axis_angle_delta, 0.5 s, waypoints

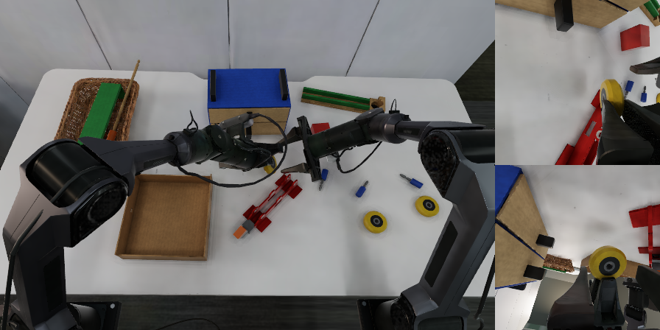R 369 -113 89, 1 79 -61, -96 -16 -22, 65. L 357 -60 92, 27 -55 -79, -5 -82 56, 17. Camera 0 10 733, 47 -4 -88, -2 -100 3

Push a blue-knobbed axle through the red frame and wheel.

right position: -3.6 -10.2 -0.8; rotation: -0.85 -0.23 0.48 30.1; gripper: 6.4
left position: -2.8 -3.4 3.2; rotation: 0.26 -0.87 -0.42 35.8; gripper: 0.0
